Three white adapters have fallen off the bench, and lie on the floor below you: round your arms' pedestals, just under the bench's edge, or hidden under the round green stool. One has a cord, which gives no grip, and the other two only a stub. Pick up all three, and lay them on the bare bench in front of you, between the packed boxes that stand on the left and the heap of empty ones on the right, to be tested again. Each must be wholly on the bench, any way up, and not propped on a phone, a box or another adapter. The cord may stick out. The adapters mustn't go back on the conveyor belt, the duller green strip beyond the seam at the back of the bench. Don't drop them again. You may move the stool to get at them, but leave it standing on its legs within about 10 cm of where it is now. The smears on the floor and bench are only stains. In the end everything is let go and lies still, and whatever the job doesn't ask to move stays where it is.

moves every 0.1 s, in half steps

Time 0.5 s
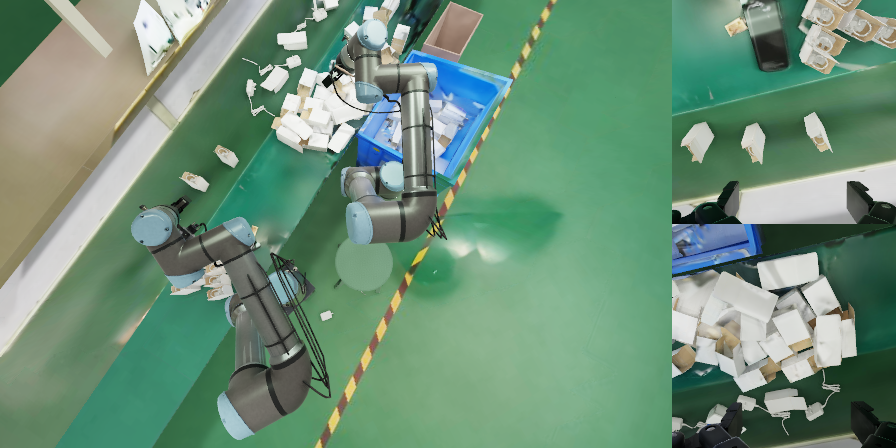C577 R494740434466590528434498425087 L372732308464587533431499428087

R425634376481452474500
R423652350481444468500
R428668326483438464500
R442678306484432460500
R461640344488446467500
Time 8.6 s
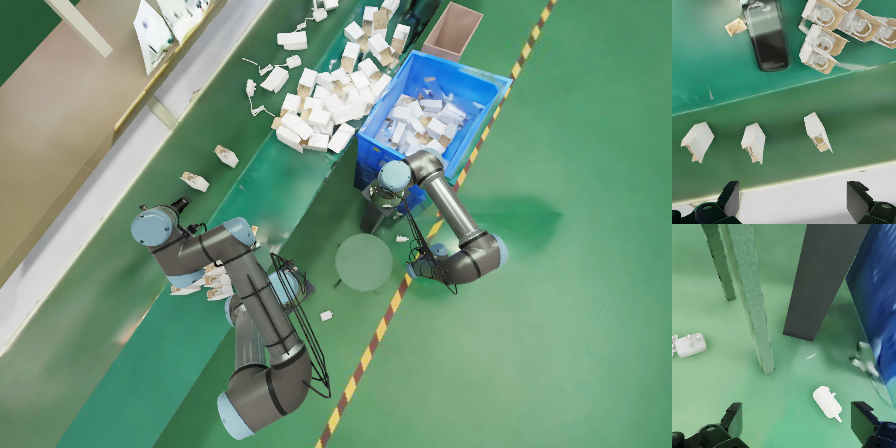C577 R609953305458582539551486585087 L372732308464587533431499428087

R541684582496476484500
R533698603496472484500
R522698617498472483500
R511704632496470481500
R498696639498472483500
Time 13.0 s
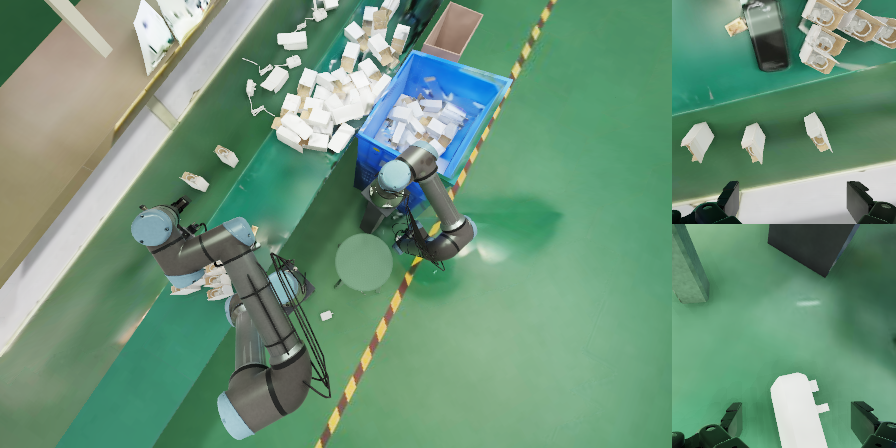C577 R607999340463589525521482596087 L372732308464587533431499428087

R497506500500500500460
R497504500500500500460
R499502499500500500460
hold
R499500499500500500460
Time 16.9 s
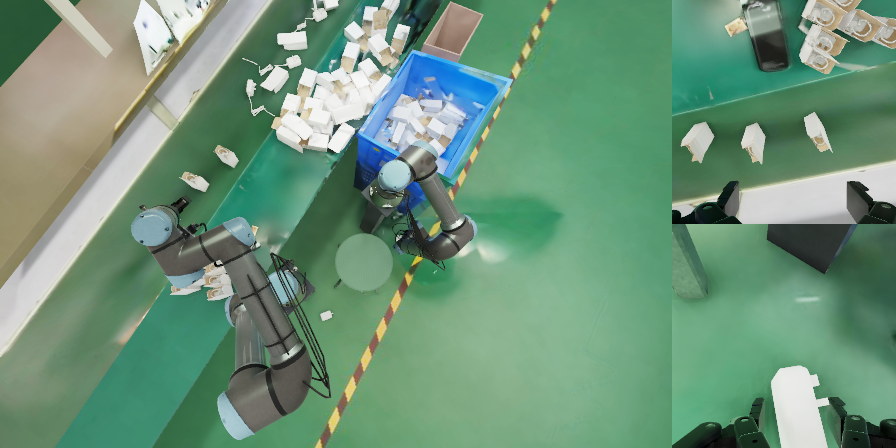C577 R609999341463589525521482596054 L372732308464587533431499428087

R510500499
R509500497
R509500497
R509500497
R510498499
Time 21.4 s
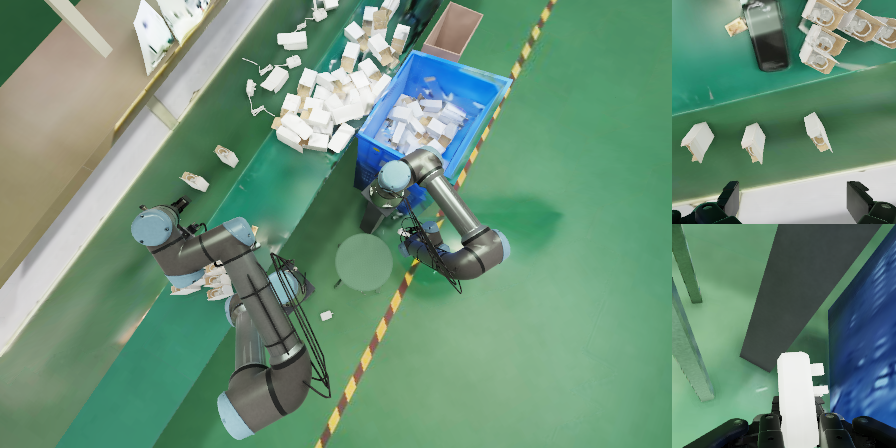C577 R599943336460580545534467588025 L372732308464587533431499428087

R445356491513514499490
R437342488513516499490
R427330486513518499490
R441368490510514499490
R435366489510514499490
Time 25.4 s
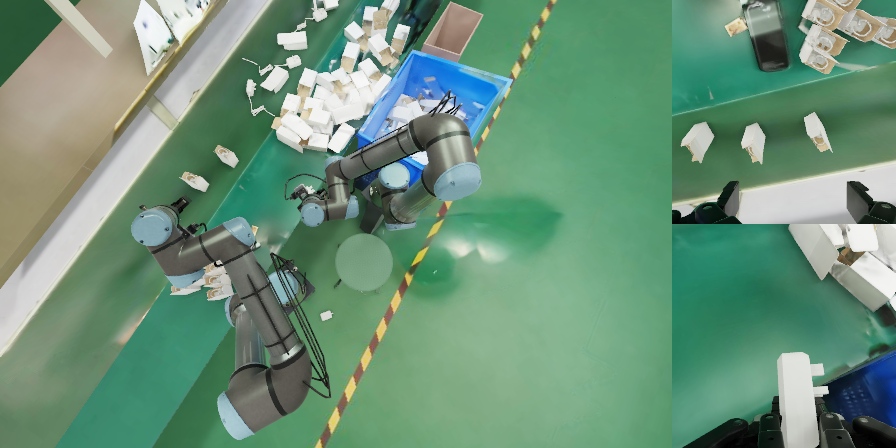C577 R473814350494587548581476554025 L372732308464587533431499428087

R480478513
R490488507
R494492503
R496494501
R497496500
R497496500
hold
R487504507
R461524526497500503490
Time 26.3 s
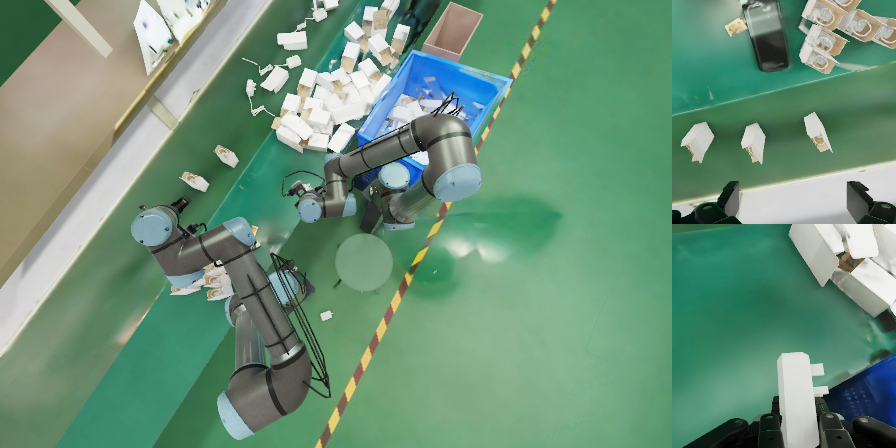C577 R471812351493588547581477553025 L372732308464587533431499428087

R426552556494502503490
R399580589493502504490
R387600614493502504490
R394604624493502504490
R417588610496502504490
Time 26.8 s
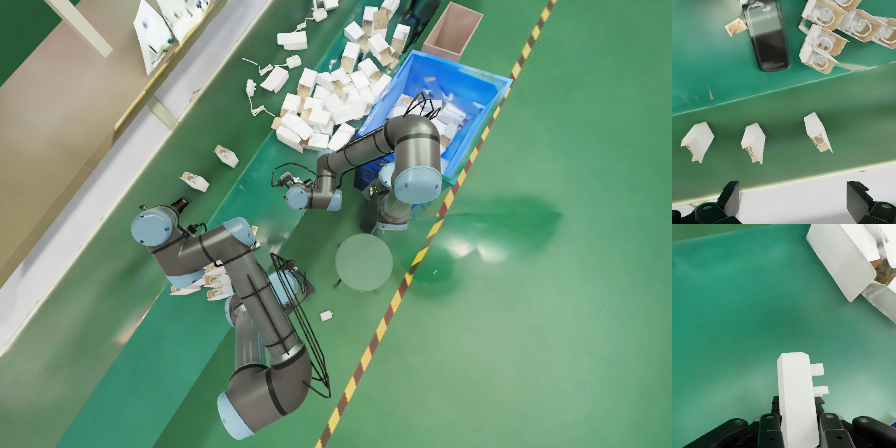C577 R458824364492589545582480553025 L372732308464587533431499428087

R445562579
R467536550
R484520526
R491508514
R496504507
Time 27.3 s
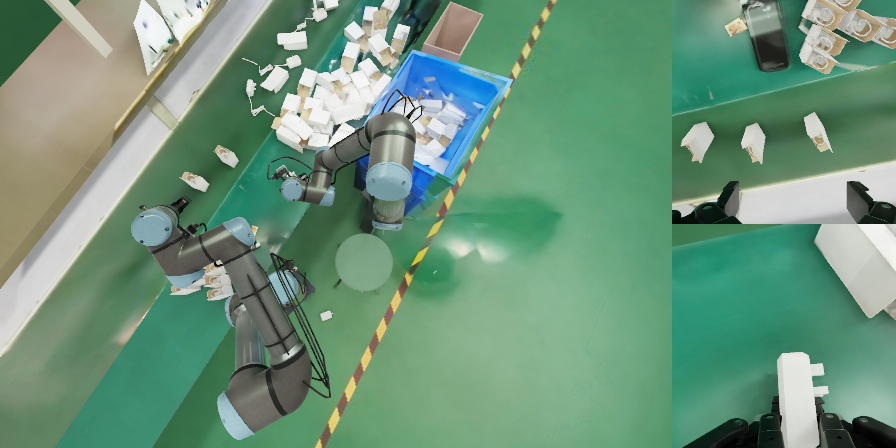C577 R452830372492589544583482553025 L372732308464587533431499428087

R497502503
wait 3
R499506501
R499512501
R499512501500500500526
R500510500500500500526
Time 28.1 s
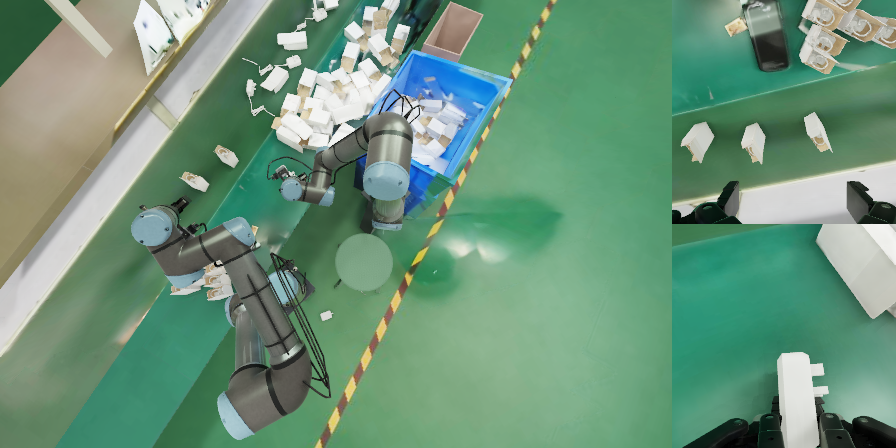C577 R452831372491589544583482553025 L372732308464587533431499428087

R501506499500500500526
R501504499500500500526
R501502499500500500520
hold
hold
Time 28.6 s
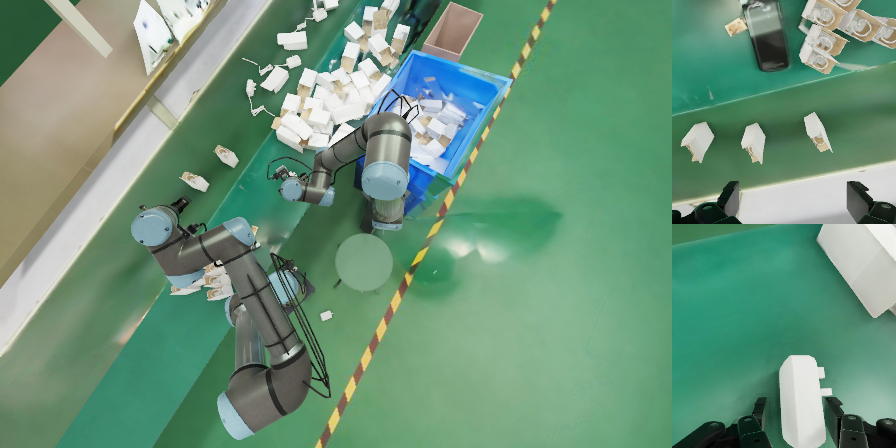C577 R452831372491589544583482553051 L372732308464587533431499428087

hold
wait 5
R500474494500500500537
R500448489500500500537
R483410508497504500537
R461380531496506501537
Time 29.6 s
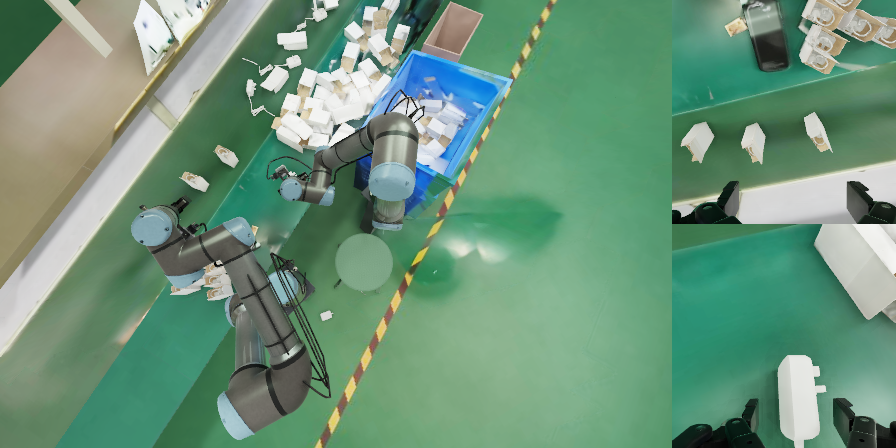C577 R452826371492590544583482553071 L372732308464587533431499428087

R441370566496510501524
R429368597494514503509
R442400584497512503500
R443404600496512504500
R445404611496514504500
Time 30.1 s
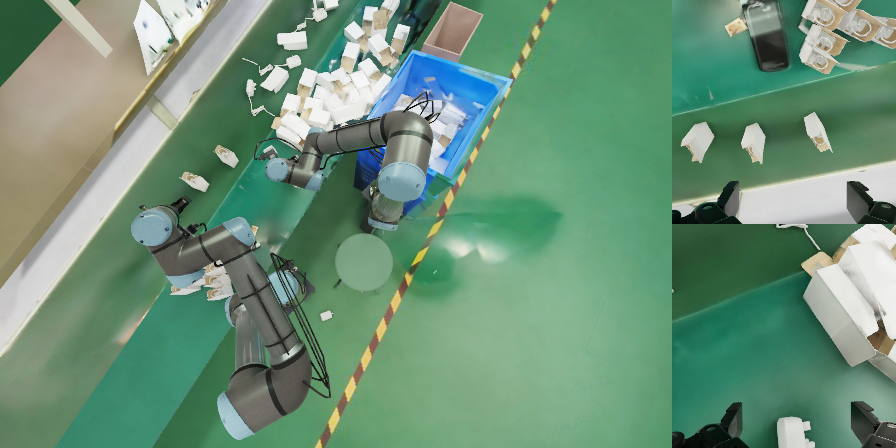C577 R443810383494591542586484548087 L372732308464587533431499428087

R446398630496514504500
R460418606496512504500
R462412615496512504500
R468408623496512504500
R471398639496514504500
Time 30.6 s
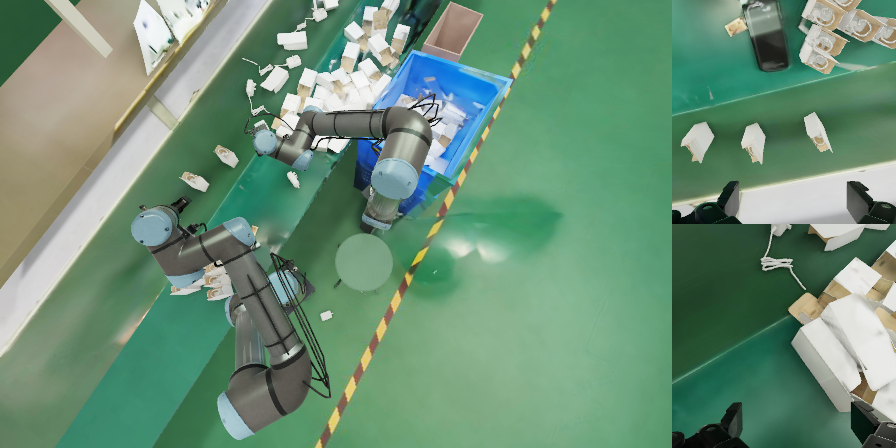C577 R436797400495591540589486543087 L372732308464587533431499428087

R479418612497512503500
R486412620498512504500
R491406626498512504500
R500394637498512504500
R502414610498510504500
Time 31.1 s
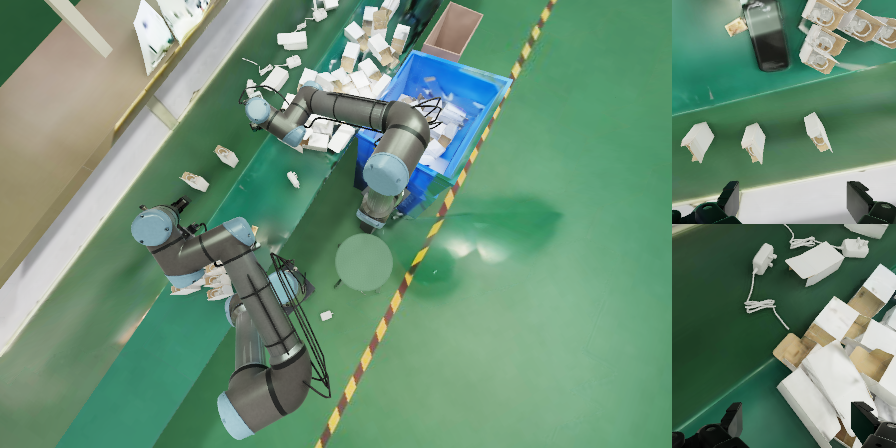C577 R434783419496592539592489537087 L372732308464587533431499428087

R507408616498510504500
R517402621498512504500
R525388632500512506500
R522408605498510504500
R532402610500510506500
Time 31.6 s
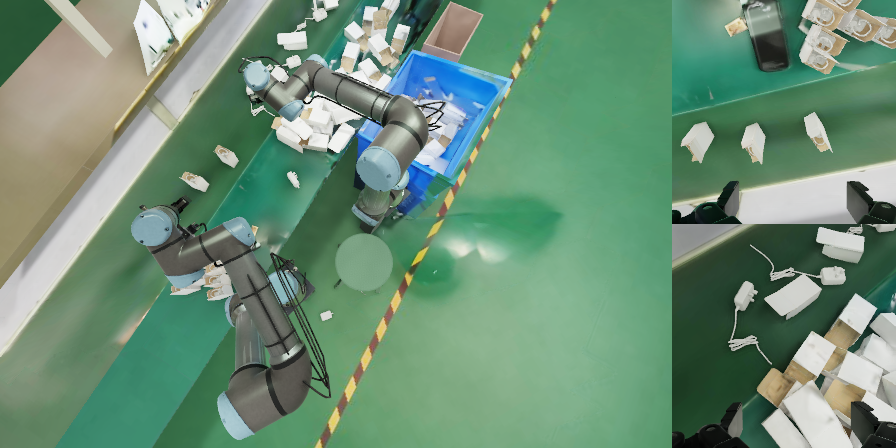C577 R436769437496592539594491532087 L372732308464587533431499428087

R539396612500512506500
R551384622500512506500
R542406598500510506500
R550400601501510504500
R557396602501510504500
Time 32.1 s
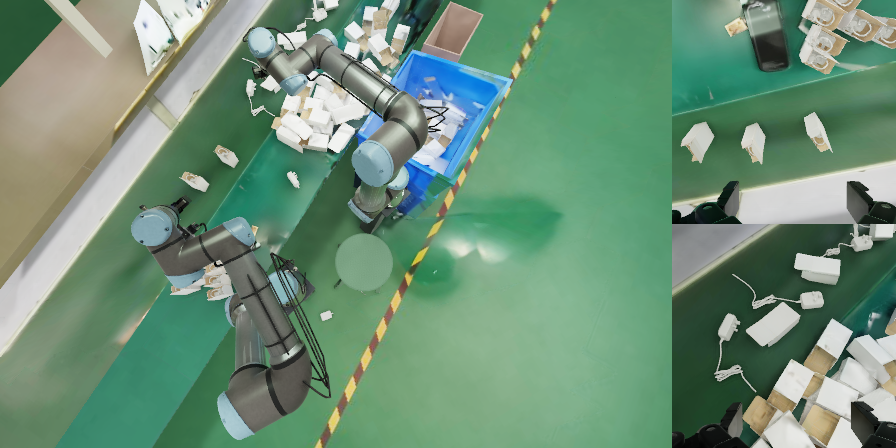C577 R442755452496592539596493526087 L372732308464587533431499428087

R570384610501512504500
R558406588501510504500
R566400589501510504500
R575394589503512506500
R589382595503512506500
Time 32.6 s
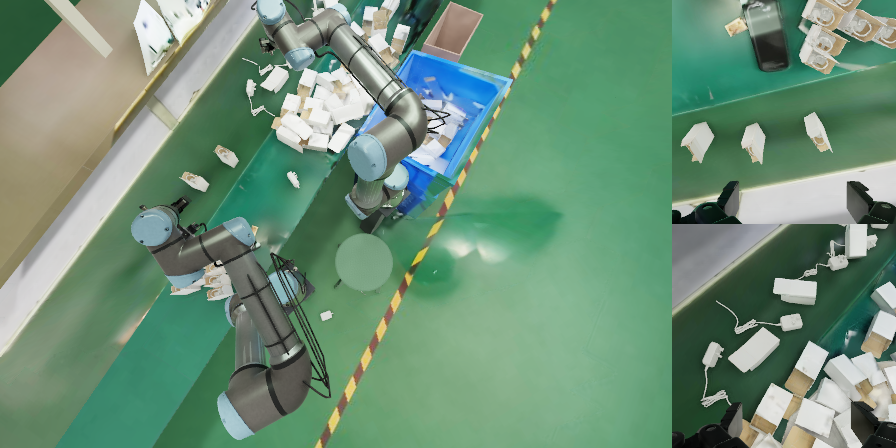C577 R452740467496592539598495521087 L372732308464587533431499428087

R574404573501510504500
R581398575503510503500
R560426553503508503500
R543446537
R526466522
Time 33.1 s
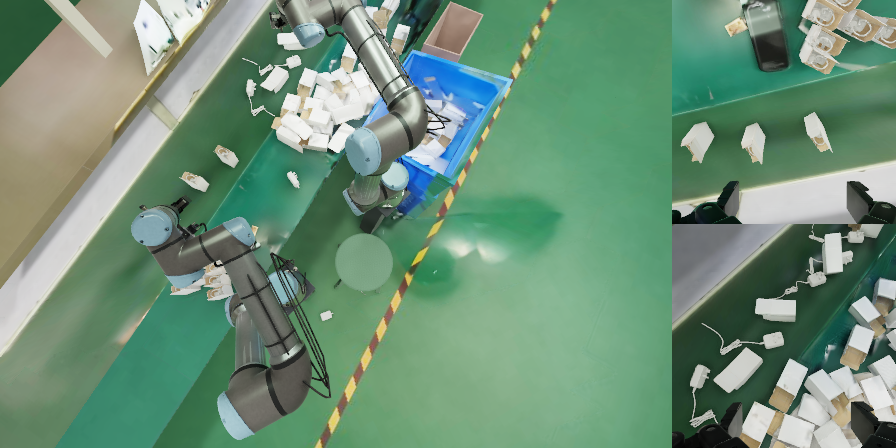C577 R462728477497591540599497516087 L372732308464587533431499428087

R515480510
R507488504
R504492502
R503494500
R503494500
R501494501 L504506504
R501494501 L515520519497506497500
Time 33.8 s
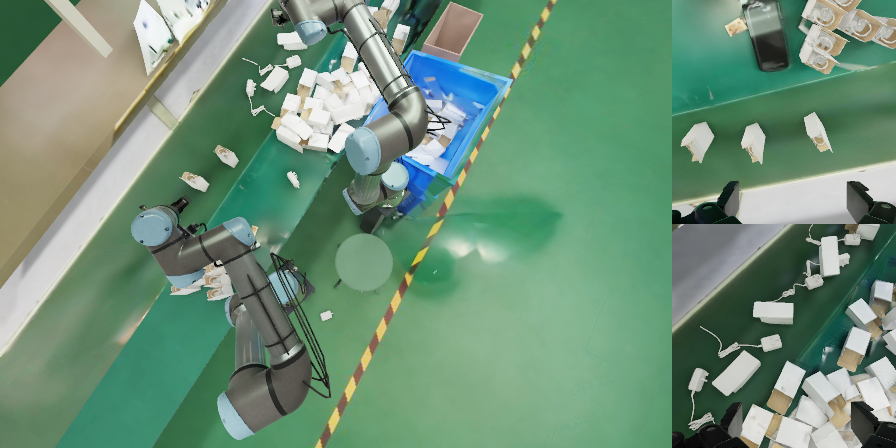C577 R463726478497591541599497515087 L372732308464587533430499428087

R500496500 L531544539492512494500
L554570564488518490500
L580602589482526487500
L611632604475534485500
L641658612469540485500
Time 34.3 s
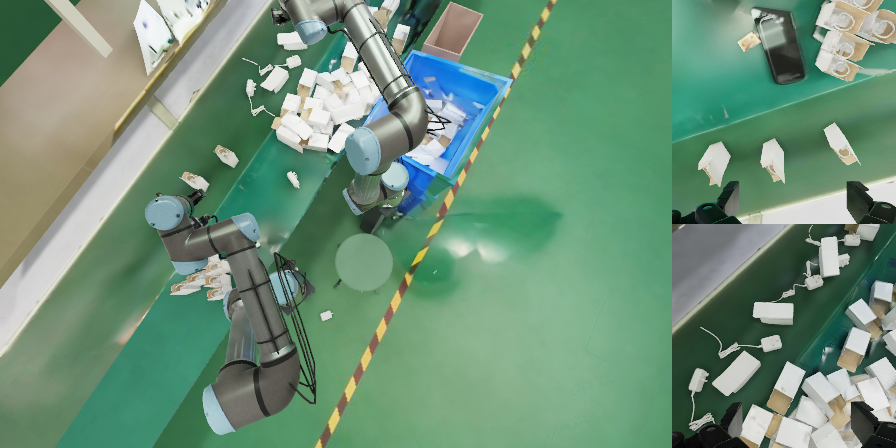C577 R463726478497591541599497515087 L381743319472591530423498436087

L669680610464546485500
L637642580471538489500
L656654568466540490500
L674664551462544494500
L700686535456550497500
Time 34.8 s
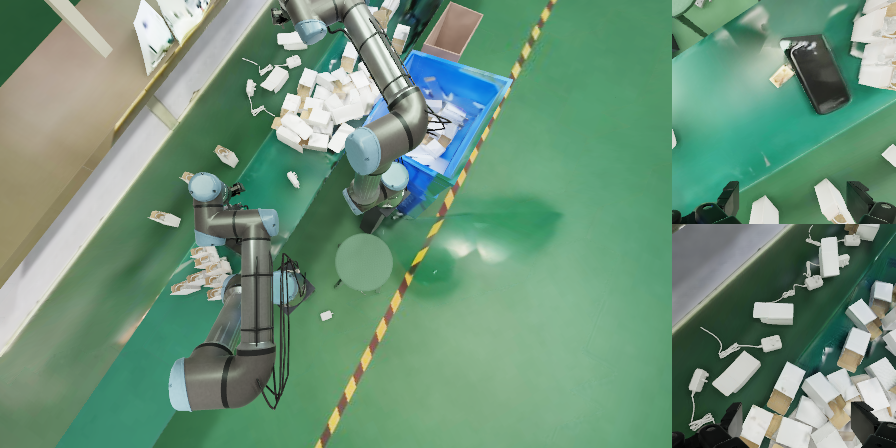C577 R463726478496591541599497515087 L405767332483597518411493455087

L662650521463542499500
L670658500462544503500
L671662475459548509500
L679676451456554514500
L639640452466544513500
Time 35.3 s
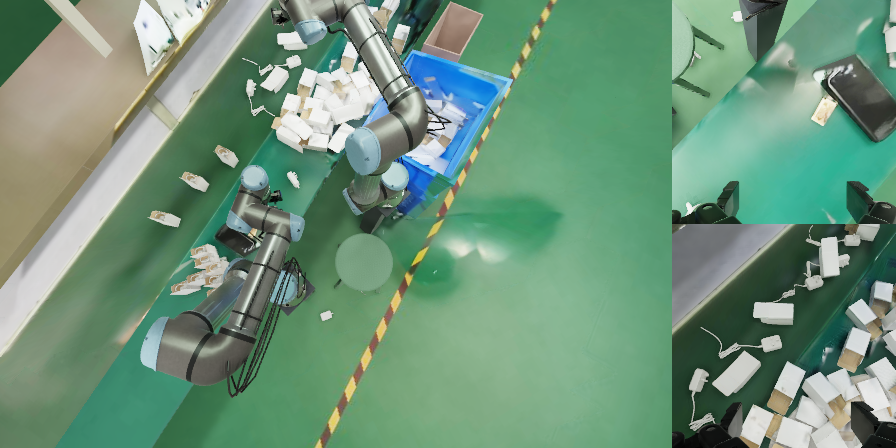C577 R463726478496591541599497515087 L431792332484599501403485481087

L630640434464546517500
L613634419465546521500
L605636405465550527500
L590634394466552531500
L569624392471550533500
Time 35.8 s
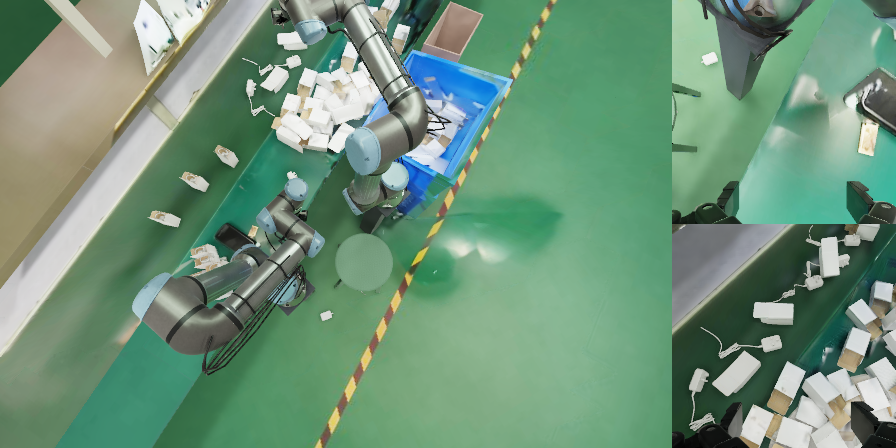C577 R463726478496591541599497515087 L449813319472595489404473509087

L546608397476548533500
L527592409481542532500
L513574423486538529500
L503556439489530524500
L499540458492522518500
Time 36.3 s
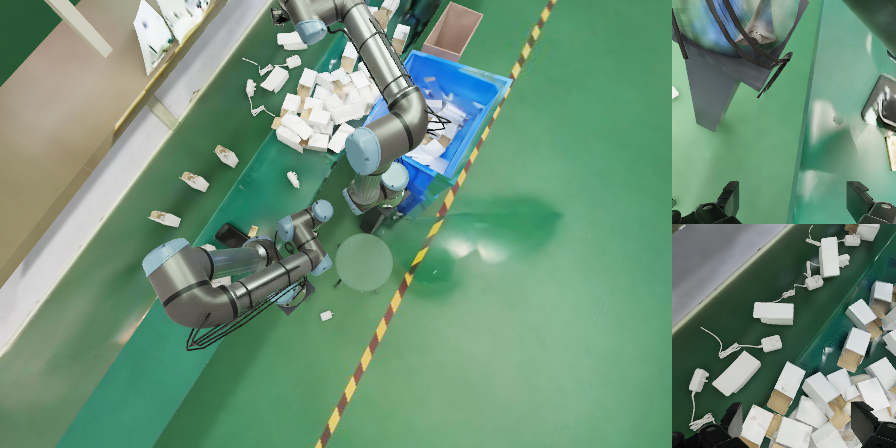C577 R463726478496591541599497515087 L454826306455588488414460532087

L497524473497514511500
L498514486498508507500
L499508493
L499504496
hold
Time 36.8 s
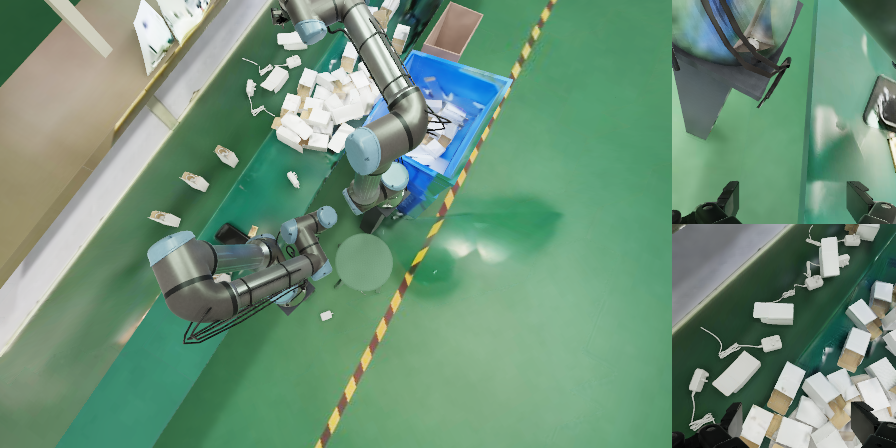C577 R463726478496591541599497515087 L453828304451586489417458537087

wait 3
L504504499
L521512496497504500500
L548524490496508501500
L578542481493514501500
L607560468490520504500
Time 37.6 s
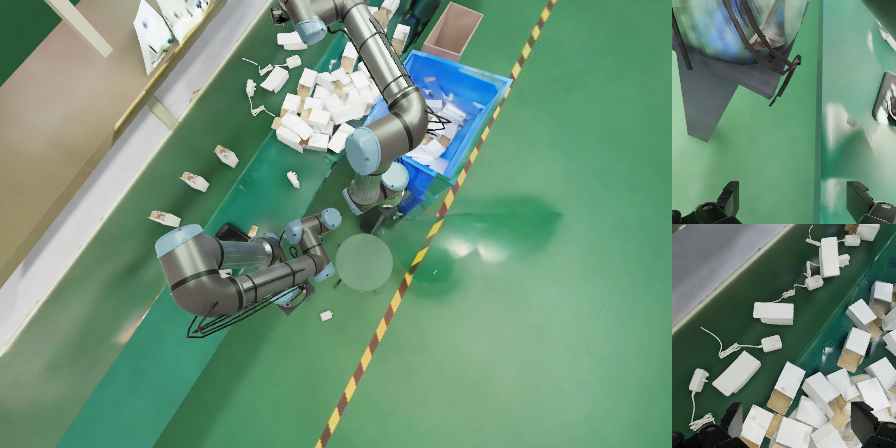C577 R463726478496591541599497515087 L458831303450586489419458540087

L629580451489526505500
L641598428487532507500
L643616404487536509500
L637630383485538511500
L619640364487540512500
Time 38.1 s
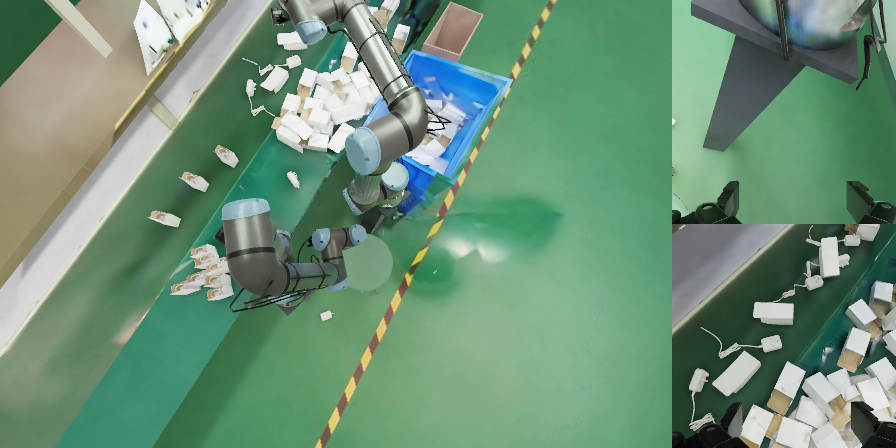C577 R463726478496591541599497515087 L478846292445583492428458556087

L594646352488540517500
L566648345489540518500
L536646348492538518500
L510638359494536517500
L490626375495532515500
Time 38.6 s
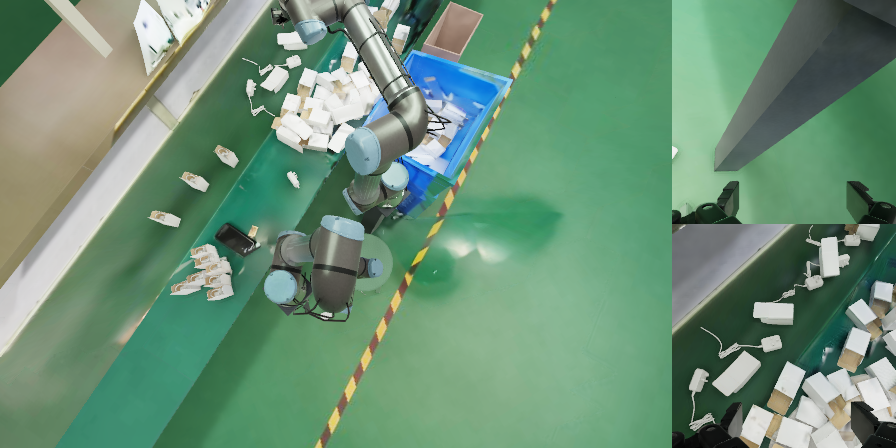C577 R463726478496591541599497515087 L488867270437578500445455571087

L477608396497528514500
L472588420498522513500
L474564443500516508500
L483542464500510506500
L489524480500506503500
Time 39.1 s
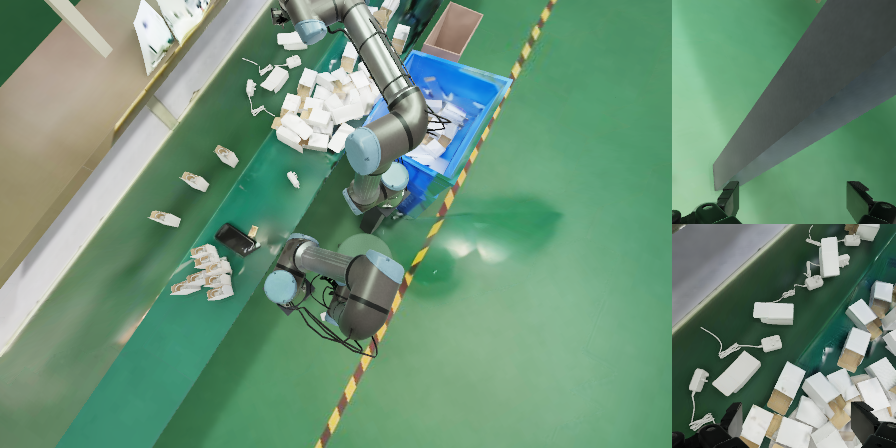C577 R463726478496591541599497515087 L485879258433574507456453577087

L496512490
L497506494
L500504497
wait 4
L506506495
L519520485499502499500
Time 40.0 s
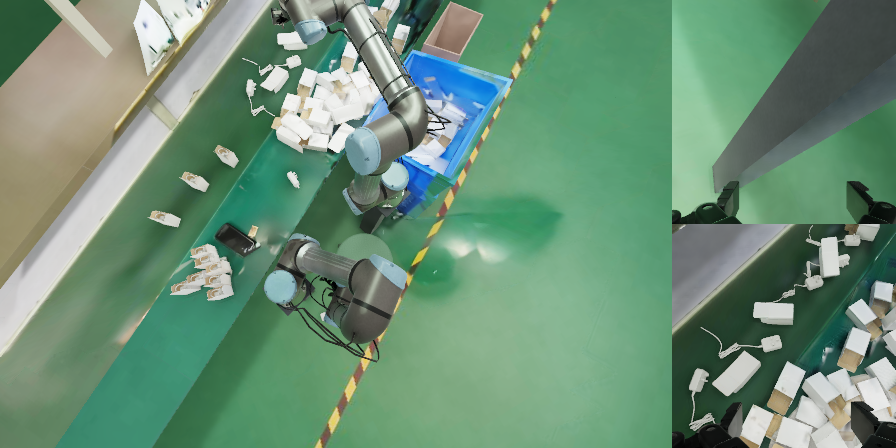C577 R463726478496591541599497515087 L484881257433574507457453577087

L539544469496504496500
L561576448495506491500
L580612428492508488500
L595648406489512485500
L601682389485514484500
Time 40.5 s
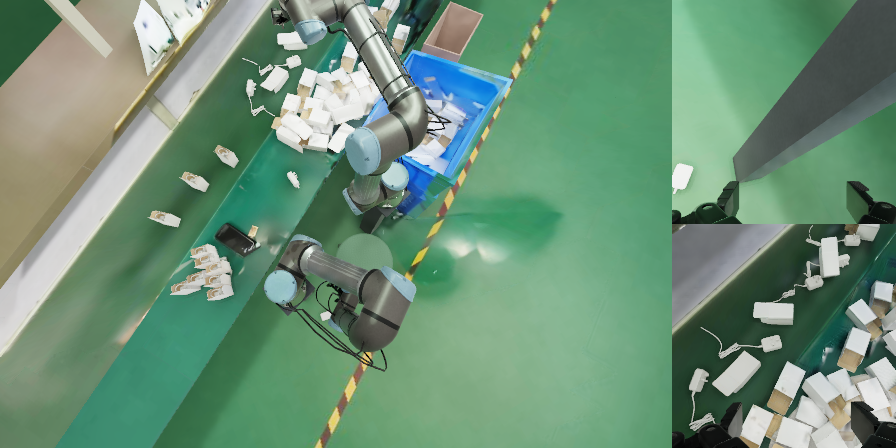C577 R463726478496591541599497515087 L494894249436577507458458580087

L599716375484516482500
L574674401486512485500
L563696395486514485500
L546718391484516485500
L534752384481518482500
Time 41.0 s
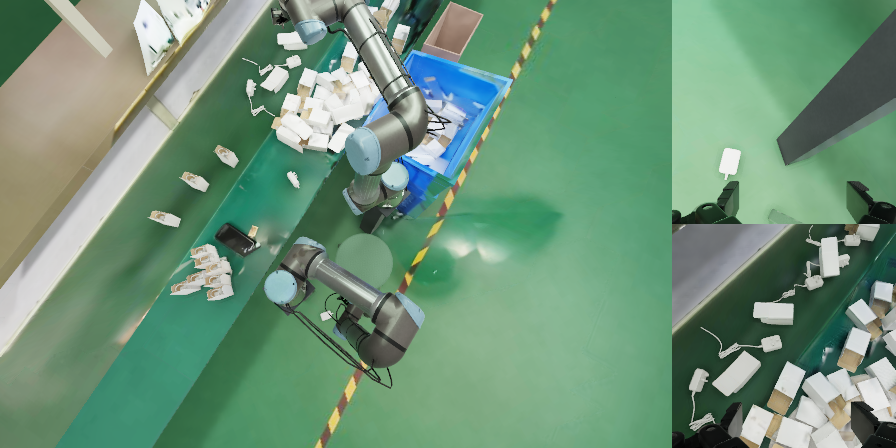C577 R463726478496591541599497515087 L506923232444582505461468586087

L519706409484514485500
L502722414481516485500
L481732422481516485500
L460754428478520485500
L462702448482516489500
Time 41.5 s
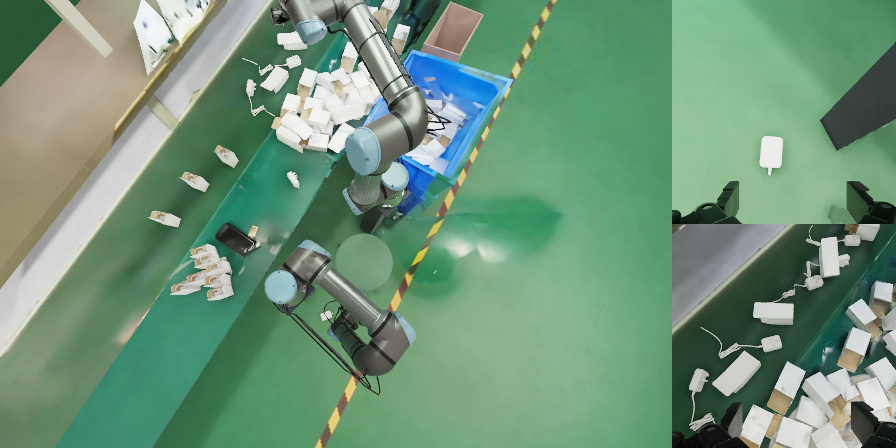C577 R463726478496591541599497515087 L506959218451587502467480592087

L446704460481516488500
L431698476479516489500
L418702489479516489500
L408696501479518489500
L406676514480516491500
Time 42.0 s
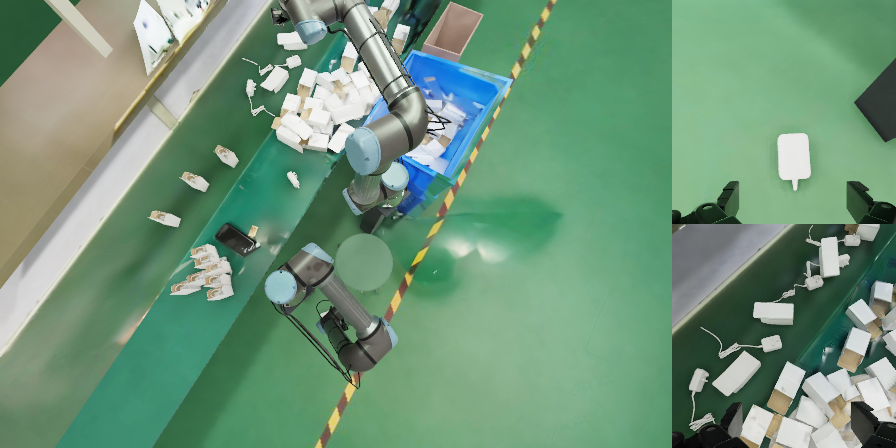C577 R463726478496591541599497515087 L496989214456590496474491596087

L412648522482514492500
L426616526486512494500
L443582524489508497500
L464552517493506498500
L480530511
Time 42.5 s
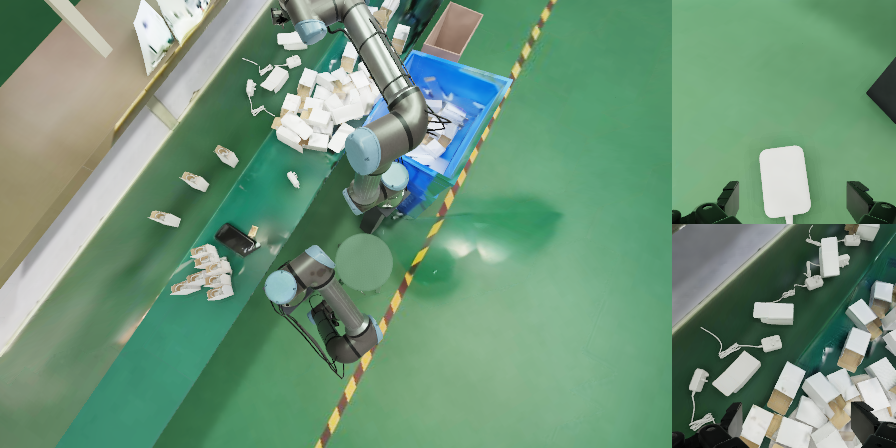C577 R463726478496591541599497515087 L486999218458590492479499598087

L489514505
L494506503
hold
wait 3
L500508494
L500516492
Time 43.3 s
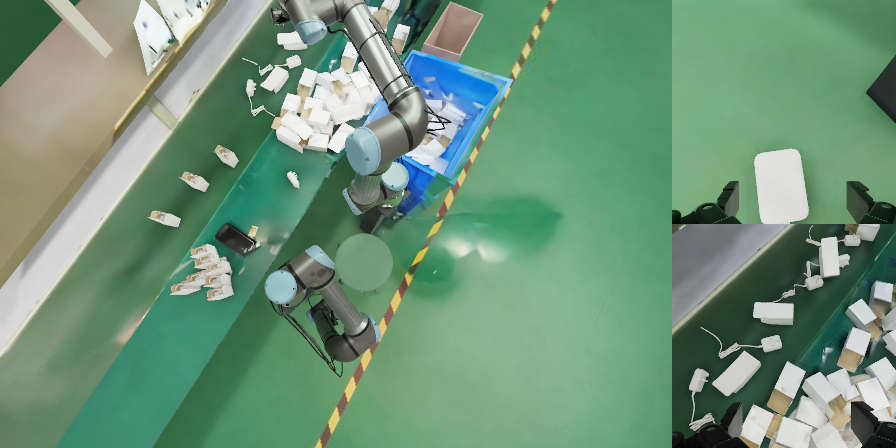C577 R463726478496591541599497515087 L485999218458590492480500598087

L500516492
L499520490
L500520489501498499500
L500520489
L497522491
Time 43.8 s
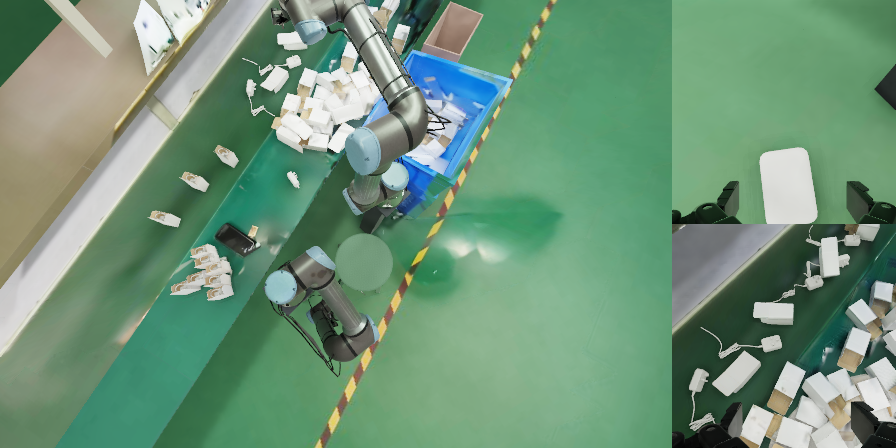C577 R463726478496591541599497515087 L485999216458591492480500598087

L497522494
L497520497
L496518498
L496518498
L497516500
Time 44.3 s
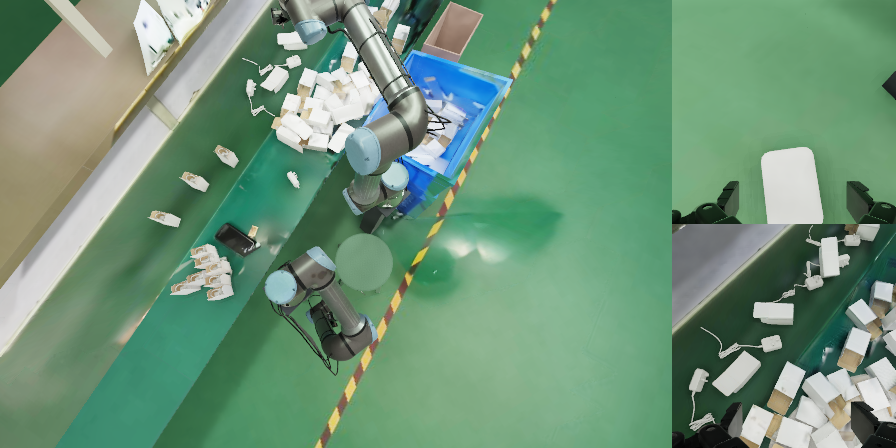C577 R463726478496591541599497515087 L484999216459591492480499598087

L497514500
L497514500
L497512500
L497510500
L497510500
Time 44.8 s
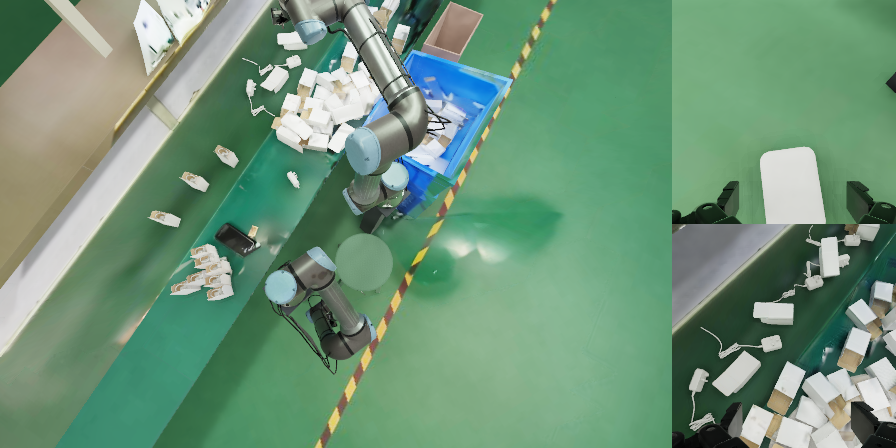C577 R463726478496591541599497515087 L484999216459591492480499598087

L497508500
L497508500
L497508500
L497508500
L497508500
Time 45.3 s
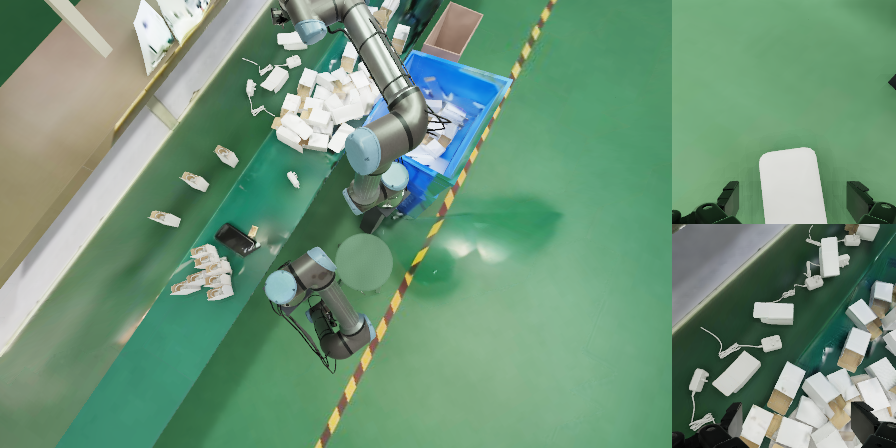C577 R463726478496591541599497515087 L483999215459591492480499598087

L497508500
L497508500
L497508500
L499508501
L500506500500500500460
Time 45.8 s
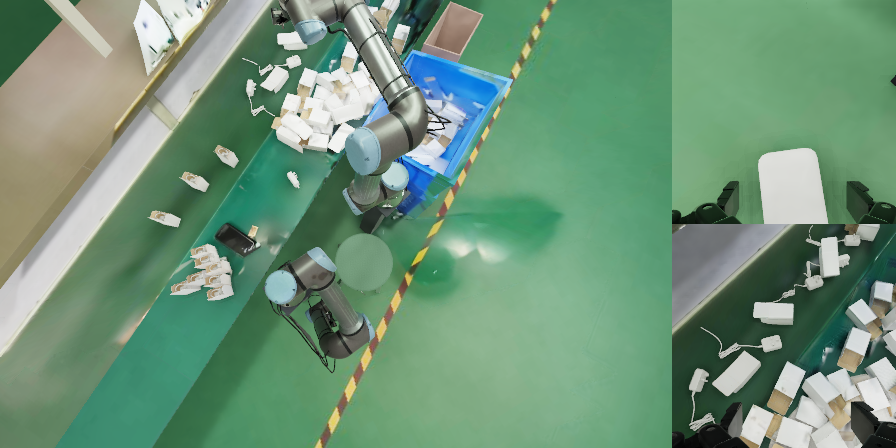C577 R463726478496591541599497515087 L483999215459591492480499598087

L500504500500500500460
L500502500500500500460
hold
L500500500500500500460
L500500500500500500460
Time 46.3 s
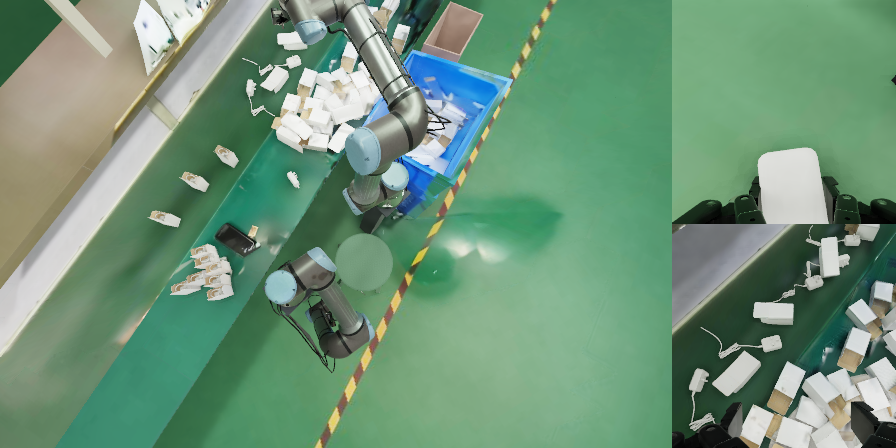C577 R463726478496591541599497515087 L483999215459591492480499598049

L500500500500500500460
L500500500500500500460
L500500500500500500460
L500500500500500500460
L500500500500500500460
